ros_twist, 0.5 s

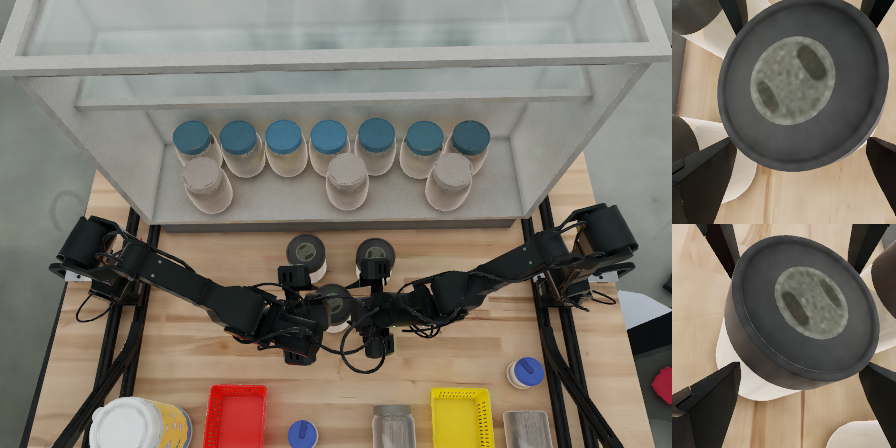R -41 -27 86, 23 71 -67, 93 5 37, 64. L -47 48 87, 39 -45 -80, -91 -8 -40, 70. Camera -300 -21 1051, 41 3 -91, 1 -100 -2

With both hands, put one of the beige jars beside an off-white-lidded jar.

right_twist: {linear: {x: 0.003, y: -0.003, z: 0.050}, angular: {x: 0.00, y: 0.00, z: 0.00}}
right_gripper: {position: 0.063}
left_twist: {linear: {x: 0.000, y: 0.001, z: 0.051}, angular: {x: 0.00, y: 0.00, z: 0.00}}
left_gripper: {position: 0.069}
